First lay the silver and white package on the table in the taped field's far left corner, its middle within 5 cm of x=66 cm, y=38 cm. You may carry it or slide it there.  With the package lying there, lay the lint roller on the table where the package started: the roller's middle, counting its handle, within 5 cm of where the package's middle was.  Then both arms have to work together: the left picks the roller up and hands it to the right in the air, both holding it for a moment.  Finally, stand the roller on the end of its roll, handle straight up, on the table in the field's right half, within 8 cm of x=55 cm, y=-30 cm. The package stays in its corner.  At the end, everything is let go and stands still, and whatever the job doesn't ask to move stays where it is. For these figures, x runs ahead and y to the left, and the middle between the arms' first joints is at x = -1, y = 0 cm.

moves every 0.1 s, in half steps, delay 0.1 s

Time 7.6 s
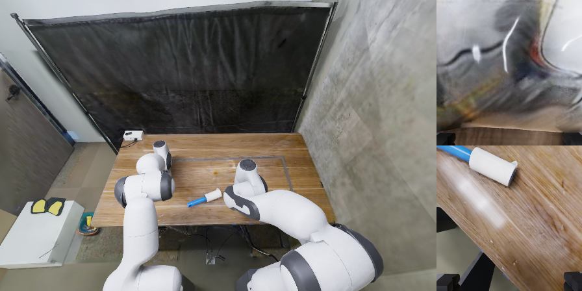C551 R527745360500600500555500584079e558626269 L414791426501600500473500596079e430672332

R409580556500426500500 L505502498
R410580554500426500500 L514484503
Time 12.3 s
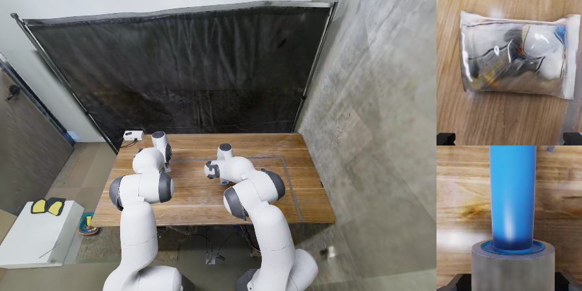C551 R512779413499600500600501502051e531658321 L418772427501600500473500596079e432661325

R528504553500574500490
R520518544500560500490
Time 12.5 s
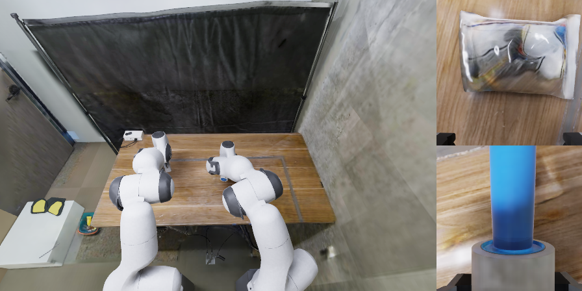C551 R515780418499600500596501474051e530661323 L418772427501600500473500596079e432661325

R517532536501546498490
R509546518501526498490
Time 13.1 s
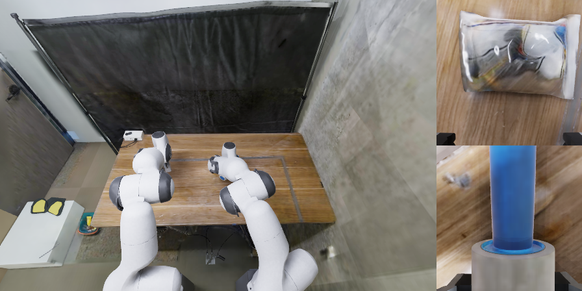C551 R518791424500600500585500448051e528672328 L418772427501600500473500596079e432661325

hold
R500498500500502500529
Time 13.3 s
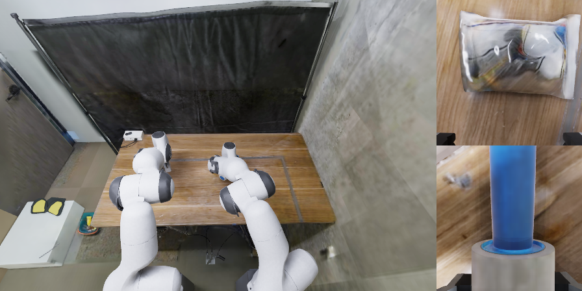C551 R518791424500600500585500448051e528672328 L418772427501600500473500596079e432661325

R500498500500502500529
R500498500500500500523
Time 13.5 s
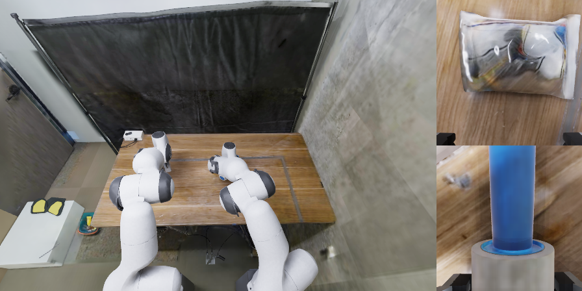C551 R518791424500600500585500447077e528672328 L418772427501600500473500596079e432661325

hold
hold
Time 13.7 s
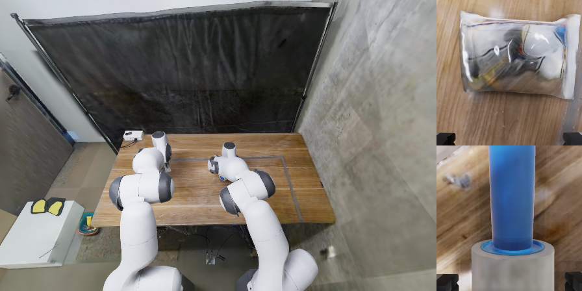C551 R518791424500600500585500447079e528672328 L418772427501600500473500596079e432661325

hold
hold
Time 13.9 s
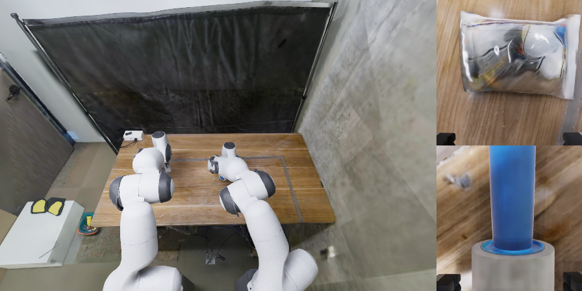C551 R518791424500600500585500447077e528672328 L418772427501600500473500596079e432661325

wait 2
R502494501 L507500499499498502500
R502488501 L512500499
R503454499 L549502501500490500500
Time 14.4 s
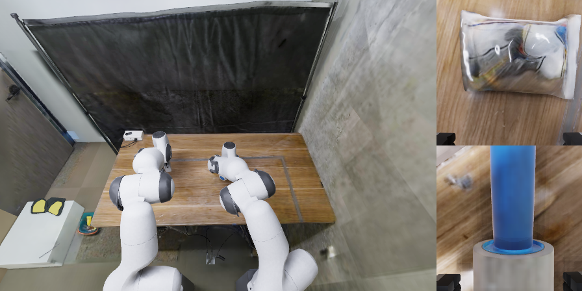C551 R518790424500600500585500447077e528671328 L418772427500600500472500596079e432661325

R504424497 L579502501500484500500
R518398491499492506500 L614504502500480500500
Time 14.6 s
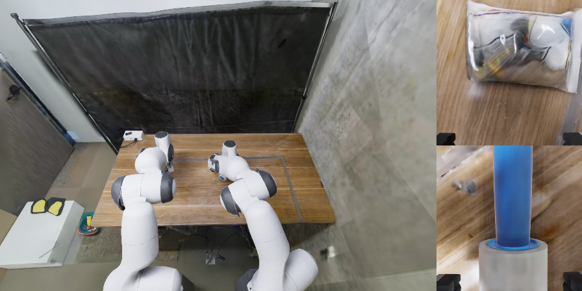C551 R519782425500600500585500447077e529667326 L427772427500600500466500594079e436660325

R533398485496484512500 L626504501500474500500
R564406477496476520500 L627504504500474500500
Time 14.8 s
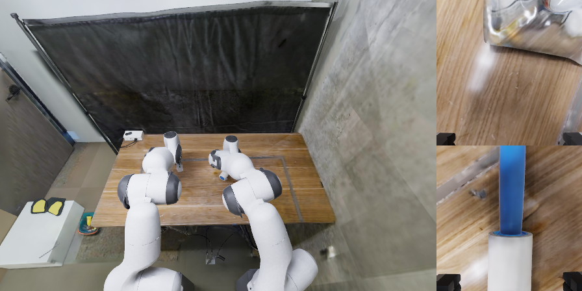C551 R521771423496600499588503452077e534659323 L441772427500600500457500590079e442661325

R577408475495468527500 L626506505500474500500
R583408471497464532500 L628506506500474500500
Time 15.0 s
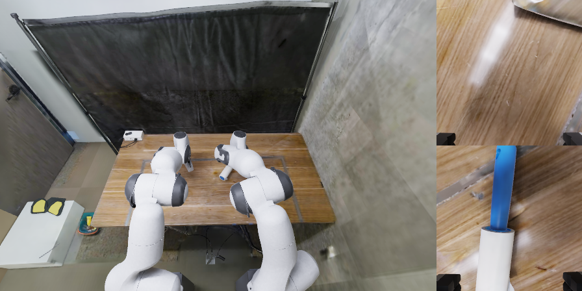C551 R527764422489599497591509460077e539654320 L451772427500600500451500587079e446661325

R583406471498464533500 L629506505500474500500
R580406472500466534500 L628504506500474500500
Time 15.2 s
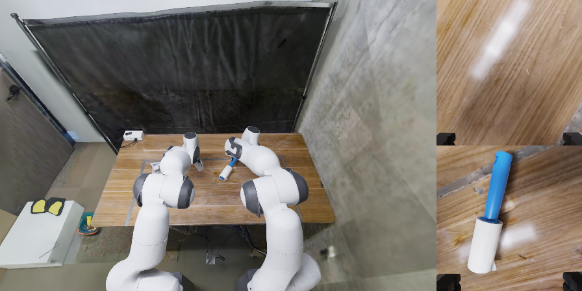C551 R539751418475597493595522476077e549646316 L469773427500600500440500580079e454664325

R578406471501466532500 L628504506498474499500
R579406474505466534500 L628504506497474501500
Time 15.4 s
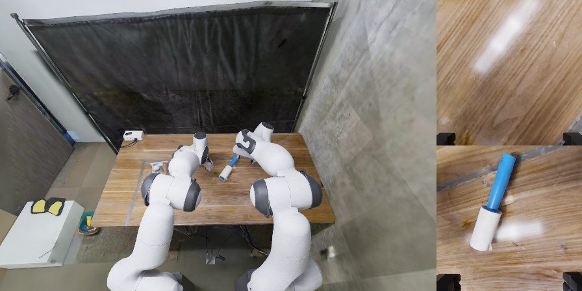C551 R546743416467594491594531485077e554643313 L479773428500600501435500576079e458666325

R578406476506466535500 L627506508499474502500
R581406475506468535500 L628506506500474500500
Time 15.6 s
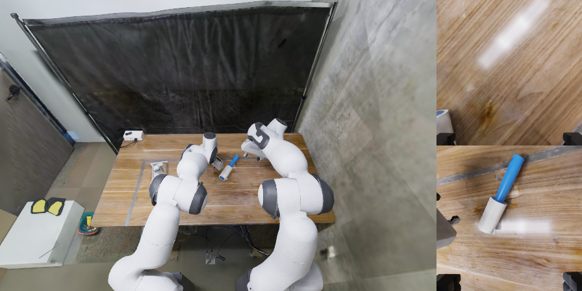C551 R556730412455588487589546502077e561640309 L496774428500600500426500567079e466671325

R581406475507470533500 L628506506500474500500
R564424482507476529500 L603504507498478499500
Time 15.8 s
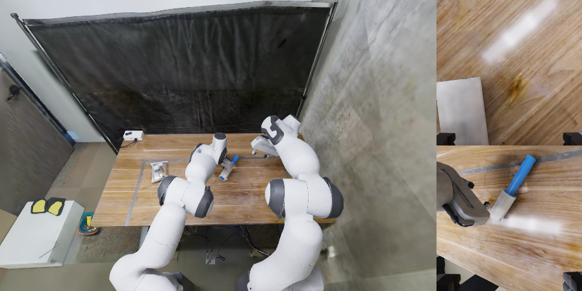C551 R565720409446582484582556513077e566639307 L510774428500600501420500559079e471676325

R552442487508482524500 L581502509498484499500
R525472495504490514500 L539502507498490499500
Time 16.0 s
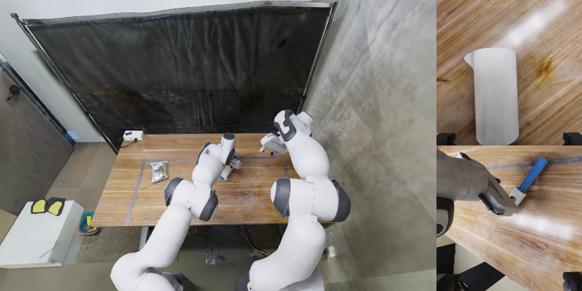C551 R570714408441579483576562519077e568639307 L518775428500600500417500555079e474680325

R509490500 L513500505
R495502504
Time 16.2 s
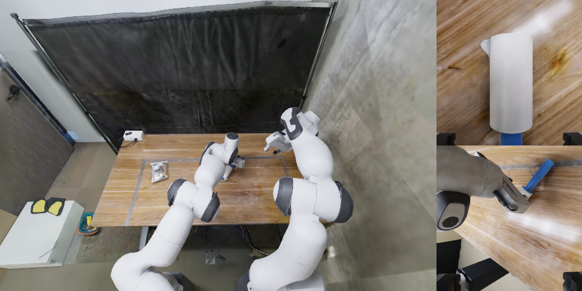C551 R573711407438576482573565521077e570639307 L521775429500600500415500553079e475683325

R496502503
R503502504
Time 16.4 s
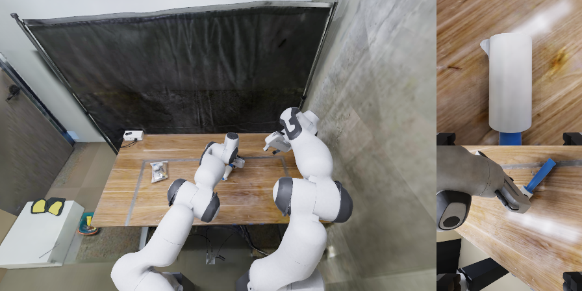C551 R572711407438576481573565522077e570639307 L521775429500600500415500553079e475683325

R504504502
R501504503
